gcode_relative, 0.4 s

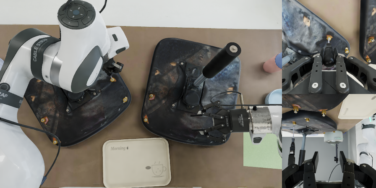R 449 -181 238, -7 91 -42, -100 -7 1, 45. L 645 134 222, -1 1 -100, -34 -94 0, 26. Camera 450 15 874, 15 -1 -99, 1 -100 1

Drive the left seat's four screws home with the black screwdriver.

T1 G91 G1 X0.0 Y0.0 Z0.0 A0.0 B0.0 C0.0 S45.2
T2 G91 G1 X1.6 Y0.3 Z1.5 A0.0 B0.0 C0.0 S0.0
